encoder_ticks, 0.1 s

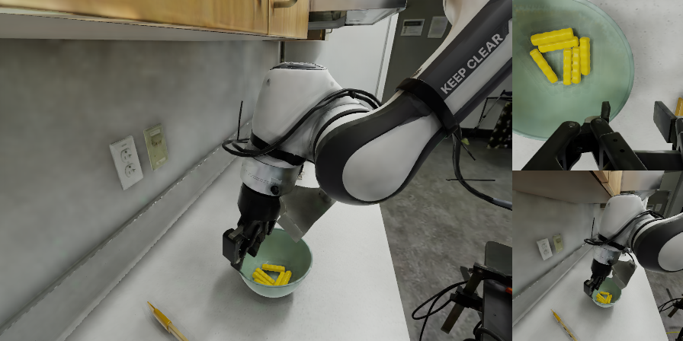R joints 2 25 24 -117 -15 154 32, 585 292 124, 18 15 -97, -7 99 14, 43. Camera 344 542 484, 58 -68 -45, -77 -64 -1
2072,2337,2316,712,1878,3797,2416,43

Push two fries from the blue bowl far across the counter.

1970,2307,2368,666,1968,3780,2297,43
